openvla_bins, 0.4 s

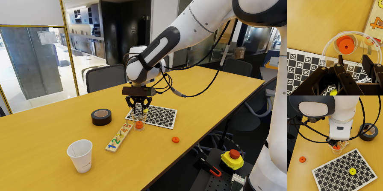R -27 91 794, -1 90 43, -99 -6 9, 39. Camera 527, 2 -90 -43

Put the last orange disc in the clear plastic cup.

158 117 105 128 128 128 163
